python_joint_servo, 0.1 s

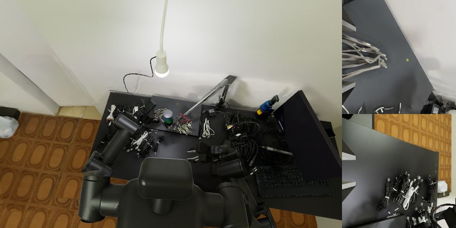R joints 20 -36 6 -142 14 35 78, 248 -116 199, 1 71 -71, 100 0 0, 33. L joints -20 22 -27 -92 6 48 -29, 525 104 78, 50 -50 -71, -71 -70 0, 73. Camera 4 -14 1261, 41 2 -91, 9 -100 2
right.servo_j([0.346, -0.635, 0.098, -2.472, 0.252, 0.604, 1.366])
right.gripper.move(0.033)
left.servo_j([-0.346, 0.388, -0.478, -1.605, 0.104, 0.830, -0.504])
left.gripper.move(0.073)

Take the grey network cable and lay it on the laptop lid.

left.servo_j([-0.401, 0.332, -0.510, -1.479, 0.086, 0.771, -0.495])
left.gripper.move(0.033)
